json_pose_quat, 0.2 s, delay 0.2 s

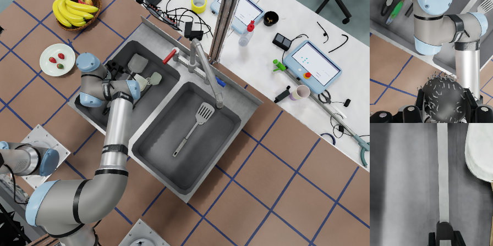R 526 271 42, 1 0 -100, 16 -99 1, 21. L 422 320 589, 3 -52 -85, 63 -65 42, 40. Camera 492 -229 976, 13 12 -98, 64 -77 -1
{"right": {"position": [0.526, 0.271, 0.042], "rotation": [0.002, 0.997, 0.078, 0.006], "gripper": 0.021}, "left": {"position": [0.422, 0.320, 0.589], "rotation": [0.262, 0.905, 0.325, -0.077], "gripper": 0.040}}

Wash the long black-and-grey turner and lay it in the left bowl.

{"right": {"position": [0.526, 0.272, 0.032], "rotation": [0.003, 0.997, 0.078, 0.005], "gripper": 0.000}, "left": {"gripper": 0.000}}
